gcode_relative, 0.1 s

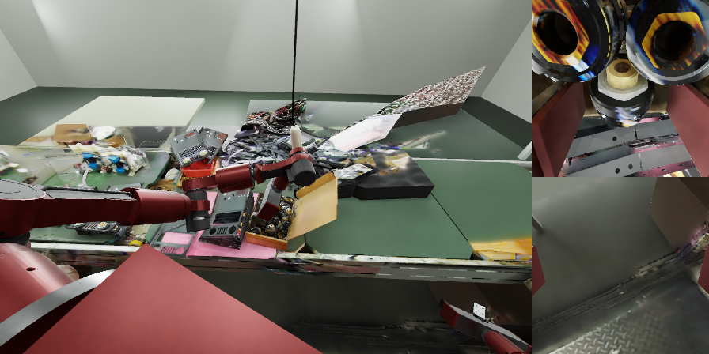R 613 -408 -84, 70 3 -71, 2 -100 -2, 92. L 531 295 78, -18 36 -91, -95 -29 7, 48. Base. Head 29 40. Camera 83 30 704, 67 36 -65, 48 -88 1

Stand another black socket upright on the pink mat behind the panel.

T2 G91 G1 X-1.0 Y1.7 Z-4.2 A0.0 B0.0 C0.0 S47.5
